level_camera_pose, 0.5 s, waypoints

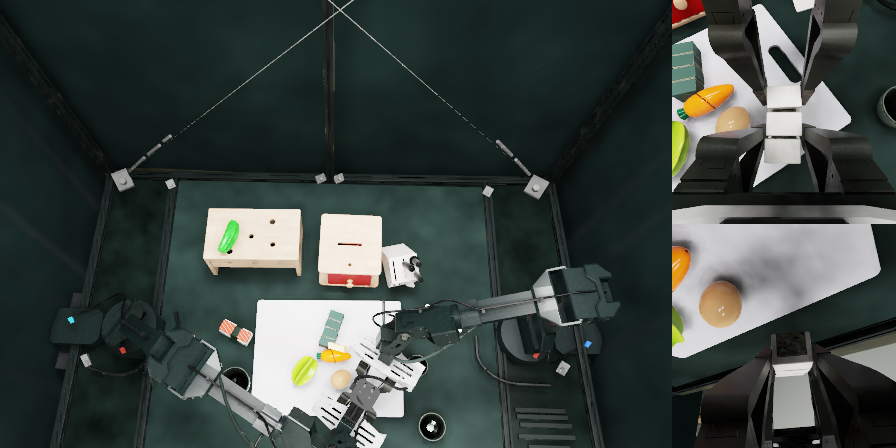R 77 1204 165, -25 89 -39, 84 0 -54, 29. L 54 1210 130, 34 76 55, 84 2 -55, 30. Camera 1300, 0 91 41, 100 0 0
R519801291475589461584500446029 L514803283534576555584502445030

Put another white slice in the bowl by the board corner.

R526797293467581452583501444018 L512803283533577554584502446018
